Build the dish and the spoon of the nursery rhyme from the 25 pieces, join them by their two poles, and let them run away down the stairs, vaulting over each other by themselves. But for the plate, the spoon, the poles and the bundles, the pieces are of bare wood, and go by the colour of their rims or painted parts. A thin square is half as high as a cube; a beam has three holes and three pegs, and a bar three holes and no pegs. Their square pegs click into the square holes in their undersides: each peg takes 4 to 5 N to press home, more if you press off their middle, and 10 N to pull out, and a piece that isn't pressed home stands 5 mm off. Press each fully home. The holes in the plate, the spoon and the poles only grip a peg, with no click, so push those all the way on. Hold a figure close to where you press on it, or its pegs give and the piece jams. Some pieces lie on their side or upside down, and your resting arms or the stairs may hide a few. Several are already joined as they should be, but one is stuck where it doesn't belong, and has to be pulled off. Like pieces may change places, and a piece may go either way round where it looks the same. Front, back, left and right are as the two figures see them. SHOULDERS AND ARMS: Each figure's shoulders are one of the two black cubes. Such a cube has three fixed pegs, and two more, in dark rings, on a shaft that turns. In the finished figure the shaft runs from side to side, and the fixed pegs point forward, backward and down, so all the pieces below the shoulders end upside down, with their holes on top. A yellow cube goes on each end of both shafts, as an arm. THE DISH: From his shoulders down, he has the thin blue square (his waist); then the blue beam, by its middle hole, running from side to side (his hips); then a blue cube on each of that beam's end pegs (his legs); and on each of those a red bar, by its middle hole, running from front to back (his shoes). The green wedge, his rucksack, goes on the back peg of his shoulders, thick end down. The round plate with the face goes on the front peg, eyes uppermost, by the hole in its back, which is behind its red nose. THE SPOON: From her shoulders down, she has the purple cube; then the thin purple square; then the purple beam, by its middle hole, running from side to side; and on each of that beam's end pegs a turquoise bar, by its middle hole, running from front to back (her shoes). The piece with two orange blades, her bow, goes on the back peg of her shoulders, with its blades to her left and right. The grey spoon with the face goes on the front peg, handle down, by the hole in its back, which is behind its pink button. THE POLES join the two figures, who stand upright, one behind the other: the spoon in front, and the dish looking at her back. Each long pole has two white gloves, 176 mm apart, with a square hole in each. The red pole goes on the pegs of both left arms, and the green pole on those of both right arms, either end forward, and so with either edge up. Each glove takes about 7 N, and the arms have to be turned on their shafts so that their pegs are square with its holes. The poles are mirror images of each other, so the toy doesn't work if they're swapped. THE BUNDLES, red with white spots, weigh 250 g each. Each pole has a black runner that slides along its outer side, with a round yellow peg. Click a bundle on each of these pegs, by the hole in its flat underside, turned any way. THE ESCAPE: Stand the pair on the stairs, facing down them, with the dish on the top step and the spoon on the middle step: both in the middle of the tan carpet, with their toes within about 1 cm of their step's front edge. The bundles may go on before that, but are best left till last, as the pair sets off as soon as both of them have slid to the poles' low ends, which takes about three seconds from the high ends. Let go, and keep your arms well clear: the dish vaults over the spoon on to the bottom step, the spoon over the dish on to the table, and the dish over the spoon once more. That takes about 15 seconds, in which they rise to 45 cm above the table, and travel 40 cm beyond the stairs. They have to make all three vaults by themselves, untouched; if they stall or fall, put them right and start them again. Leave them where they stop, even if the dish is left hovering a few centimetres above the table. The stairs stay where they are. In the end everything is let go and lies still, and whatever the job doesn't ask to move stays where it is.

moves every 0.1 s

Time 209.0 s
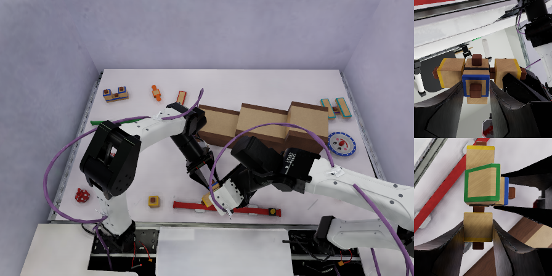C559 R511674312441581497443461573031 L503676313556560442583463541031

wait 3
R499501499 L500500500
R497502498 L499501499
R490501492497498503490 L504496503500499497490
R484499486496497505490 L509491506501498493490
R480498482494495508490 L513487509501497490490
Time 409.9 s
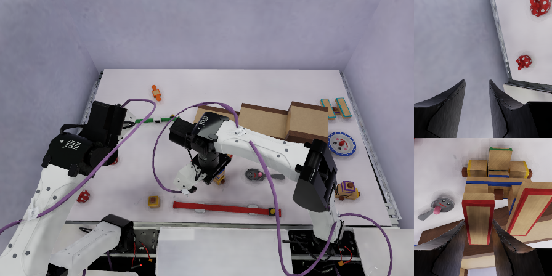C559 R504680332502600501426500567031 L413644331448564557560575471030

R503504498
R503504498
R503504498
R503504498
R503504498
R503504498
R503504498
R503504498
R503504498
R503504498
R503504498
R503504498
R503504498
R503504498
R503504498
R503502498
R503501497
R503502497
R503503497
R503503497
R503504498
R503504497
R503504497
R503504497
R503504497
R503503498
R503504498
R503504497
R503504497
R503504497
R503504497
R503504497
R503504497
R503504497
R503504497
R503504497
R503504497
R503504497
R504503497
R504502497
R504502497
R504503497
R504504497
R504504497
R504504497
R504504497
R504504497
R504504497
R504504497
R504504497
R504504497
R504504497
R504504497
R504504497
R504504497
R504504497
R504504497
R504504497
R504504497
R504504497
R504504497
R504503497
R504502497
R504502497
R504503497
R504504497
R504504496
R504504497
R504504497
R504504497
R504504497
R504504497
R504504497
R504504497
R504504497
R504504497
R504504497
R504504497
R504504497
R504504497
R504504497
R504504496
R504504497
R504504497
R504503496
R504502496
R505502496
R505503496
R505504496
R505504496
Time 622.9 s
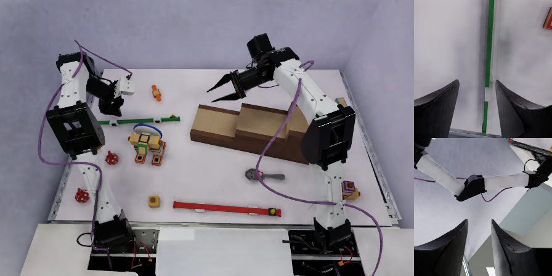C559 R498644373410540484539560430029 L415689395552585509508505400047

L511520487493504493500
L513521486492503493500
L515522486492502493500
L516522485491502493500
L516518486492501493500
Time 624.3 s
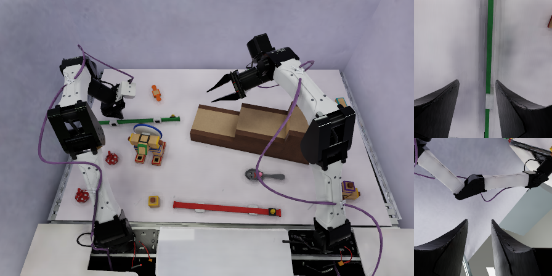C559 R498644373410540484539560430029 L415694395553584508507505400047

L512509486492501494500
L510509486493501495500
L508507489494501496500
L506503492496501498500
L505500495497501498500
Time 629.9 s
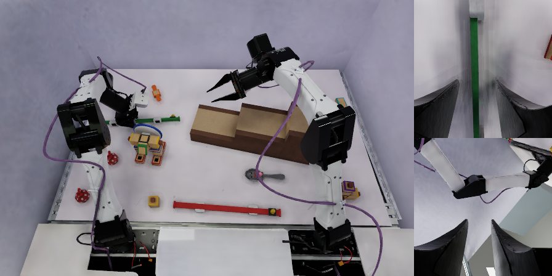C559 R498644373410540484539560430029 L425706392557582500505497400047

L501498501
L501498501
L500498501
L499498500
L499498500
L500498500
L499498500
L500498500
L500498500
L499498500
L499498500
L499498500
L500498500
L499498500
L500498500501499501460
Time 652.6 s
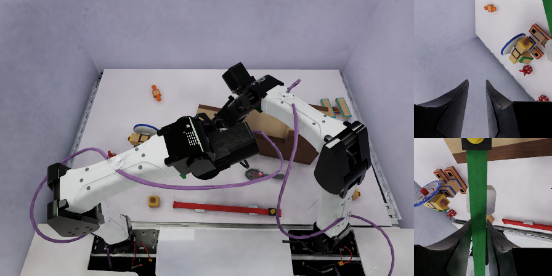C559 R501671358455588514573545448017 L481627338490557582507582444022

R506502465498476493490 L474473503496492474500
R505504471498480495490 L478477501496495478500
R504506479499485496490 L485485499496497484500
R503506484500487497490 L491488499497499488500
R502505487501488497490 L494489500497500489500
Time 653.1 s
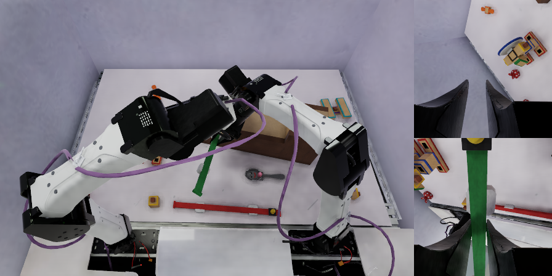C559 R502671349457590502583541461017 L475619340496560580529577444022

R501504489501488498490 L494489501498500490500
R500504490501489498490 L494489501498501490500
R500505491501491498490 L495489500499501491500
R500507492501491497490 L496488500499502491500
R500508492501492497490 L496487500500501490500
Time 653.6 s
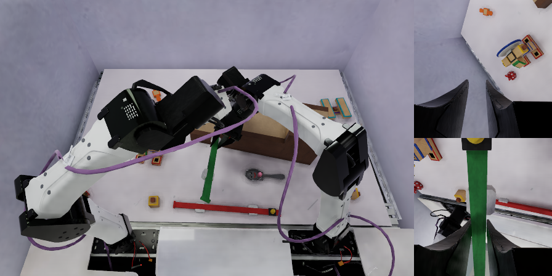C559 R502670345457590497586540469017 L473617341499561579536575444022

R500507493501492497490 L496487501500501490500
R500507496501493498490 L498489500500501492500
R500507498501495498490 L499491499500502493500
R500508500501496498490 L501494498500502494500
R500508500501497498490 L501496498500502495500
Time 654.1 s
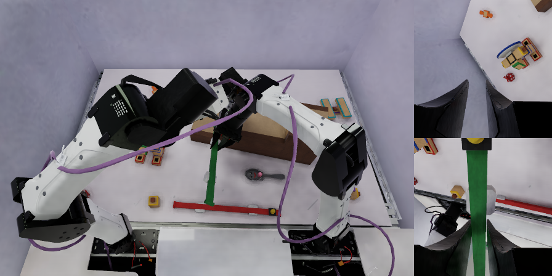C559 R502670343457590495588540473017 L472615342501561580539573444022

R500508501501497498490 L500496498500502495500
R500508501501498498490 L500496498500502496500
R500508501501498498490 L500496498500502496500
R500507501501498498490 L501496499500502496500
R500507501501498498490 L501497499500502496500
R500507501501498498490 L501497499500502496500
R500508501501498498490 L501497499500502495500
R500507502502498498490 L501497499500502495500
R500507502502498498490 L501497499500502495500
R500506501 L501497499500501496500
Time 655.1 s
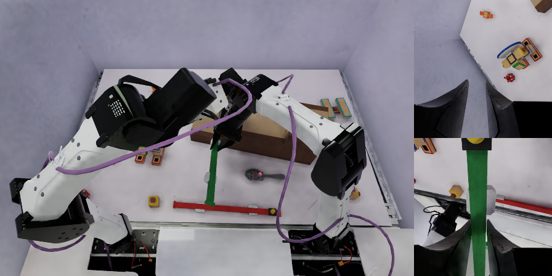C559 R502670343458590495588539473017 L472614342501560580539573444022

R500506502 L501498499499501496500
R500506502 L501498499499501496500
R500506502 L501498499499502496500
R500506502 L501498499499502496500
R500506502 L501498499499502496500
R500505502 L501498499500501496500
R500504503 L501497499500501496500
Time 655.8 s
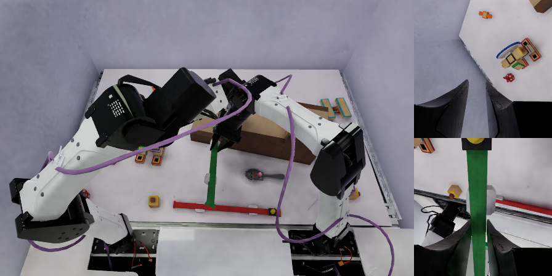C559 R501671342459591494589539474017 L472614342502561579539573443022

R501503503 L501497499500501496500
R501502503 L501497499500501497500
R500501503 L501497499500501497500
R500501503 L501497499500501497500
R500501503 L501497499500501497500
R500501503 L501497499500501497500
R500501503 L501497499500501497500
R500501503 L501497499500501497500
R500501503 L500497500500501497500
R500501502 L500496500
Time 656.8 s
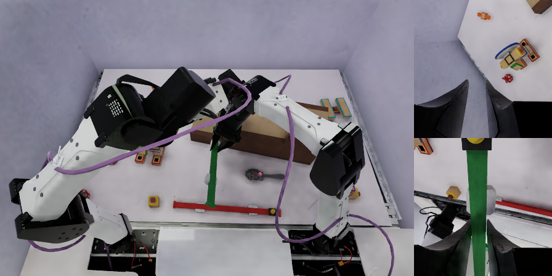C559 R502671343459591495589538475017 L472614342503561579540572443022

R500500502 L499497500
L500497500
hold
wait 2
R498501492500492501490 L497490503502500495500
R497501483500485500490 L495481506504499490500
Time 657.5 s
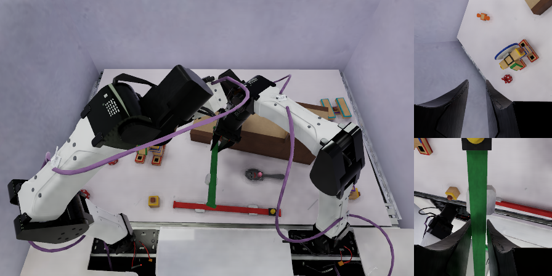C559 R502672343460591495590538477017 L471613342504561579541571443022

R496503477502478500490 L494478507504499489500
R495504473502474500490 L495480505504500490500
R496506473503473500490 L499489502503501494500
R497507476503473500490 L502497502501501497500
R496509479504474500490 L504500502
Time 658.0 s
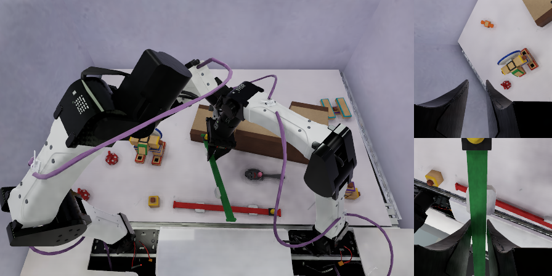C559 R498674335463592489592538507017 L469607343510557581549568446022

R495509481505474500490 L504502502
R495510484507474500490 L504502502
R494511486508474500490 L504502502
R494512489510474500490 L504502502
R493514492511475500490 L504502502
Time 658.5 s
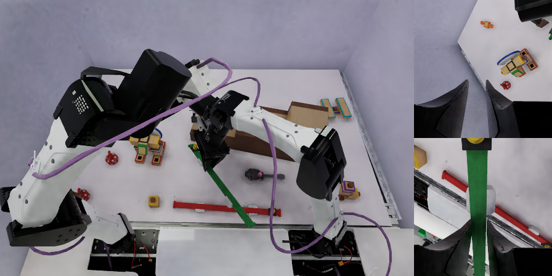C559 R495679329467593485585536539017 L469607343510557581549568446022

R491515495512475501490 L504502502
R489515497512475502490 L503502502
R488516499513475502490 L503502502
R487516500513475502490 L503502502
R486516500514476502490 L503502502
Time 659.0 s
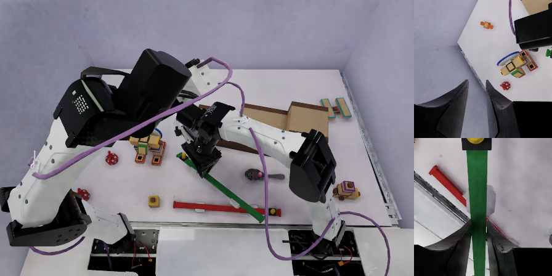C559 R491685327471595488568529567017 L469607343510557582550568446022

R485516500514476502490 L503502502
R484516501514476502490 L503502502
R484517501514476502490 L503502502
R483518501514476501490 L503502502
R482518502515476502490 L502502502
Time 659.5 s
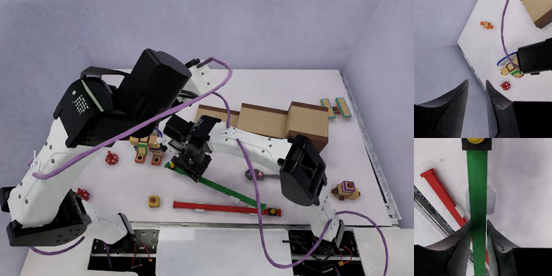C559 R485691325473596495545518588017 L469607343510557582550568446022

R482518501515476502490 L502502502
R482518501515478502490 L502502501
R488515502511483501490 L502502501
R492517502508487500490 L502502501
R497519502506491499490 L502502501
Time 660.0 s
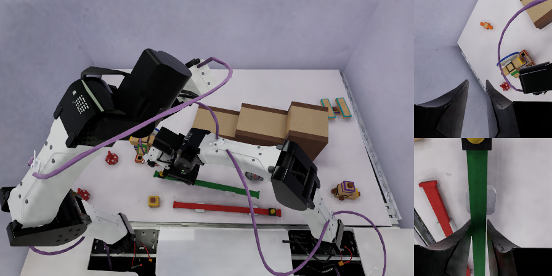C559 R478696325471596501522506597017 L470607343510557582550568446022

R499519502505493499490 L502502501
R500519499504494499490 L501502501
R500517499503495499490 L501502501
R500516499502497499490 L501502501
R501516500 L501502501
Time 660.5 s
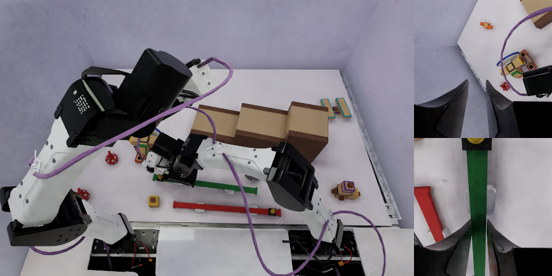C559 R477700325471595504516501599017 L470607343510557581550568446022

R503516499 L501502501
R504514499 L501502501
R504511498 L501502501
R503508498
R504508498
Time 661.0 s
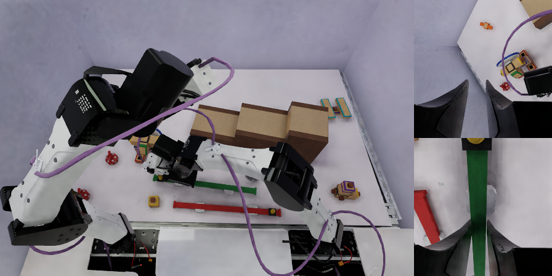C559 R477701326470595504516500599017 L470607344510557581550568446022

R504508498
R504508498
R505508498
R505508498
R505508498
R505508498
R505508498
R505508498
R505508498
R505508498
R504507498
R503504498
